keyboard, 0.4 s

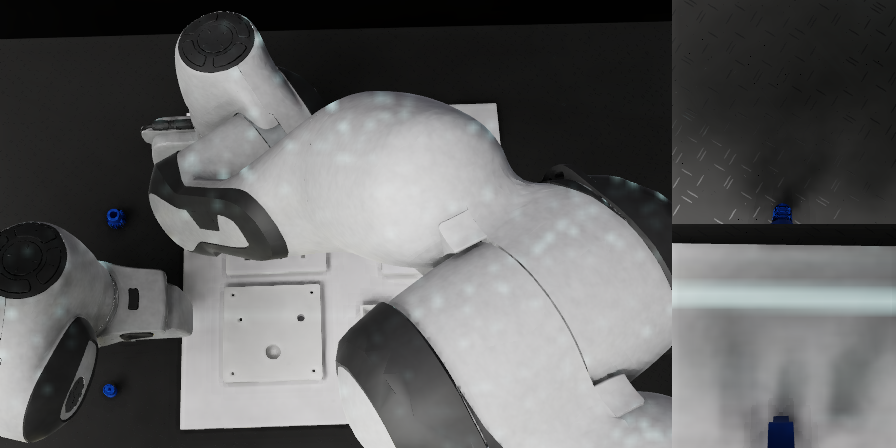R -103 972 405, 1 100 -1, 100 -1 5, 30. L -252 975 207, 0 100 0, 100 0 5, 30. Camera 1006, 0 95 33, 100 0 0

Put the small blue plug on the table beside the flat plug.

R> f2 x1 L> x1
